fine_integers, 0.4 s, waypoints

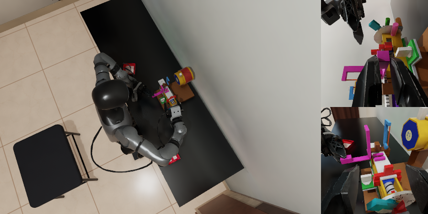R 285 -45 178, 18 96 -21, 98 -18 1, 58. L 219 55 127, 53 -85 -2, 2 4 -100, 14. Camera 87 -322 1257, 12 25 -96, 90 -44 0
28458,-4476,17820,-15079,-12609,-12270,5847,21888,5474,12722,-5152,19212,-18661,1372

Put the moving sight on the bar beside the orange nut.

28458,-4476,17820,-15074,-12586,-12277,5953,22213,4778,12769,-5119,19018,-18980,0
